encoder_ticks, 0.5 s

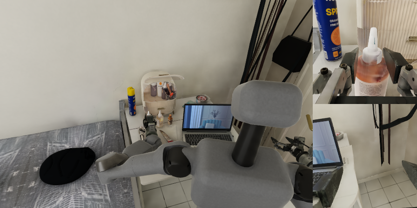R joints -98 65 73 133 39 -35 -25, 416 -338 215, 92 25 -29, 25 -97 -3, 88. L joints 63 -26 -2 -104 -56 -17 -45, 561 478 114, 94 34 -10, 34 -94 0, 37. Camera -441 213 1046, 77 16 -62, 20 -98 0
930,2791,2881,3566,2486,1653,1759,88,2769,1748,2025,863,1405,1856,1536,37

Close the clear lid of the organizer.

930,2791,2881,3566,2486,1653,1759,88,2781,1785,2006,818,1379,1869,1515,41
